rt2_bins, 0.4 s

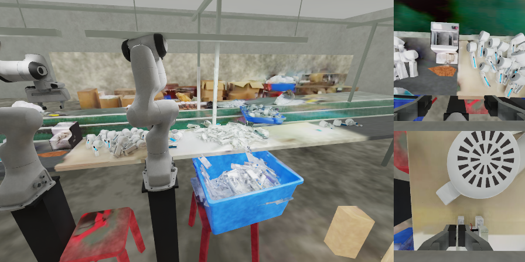R 257 -324 31, 0 -8 -100, 100 0 0, 2. L 336 298 314, 1 -2 -100, 3 -100 2, 78. Camera -804 -339 559, 91 -19 -37, -20 -98 0

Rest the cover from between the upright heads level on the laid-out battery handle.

0 128 128 123 128 128 128 194 128 128 128 128 128 128 1
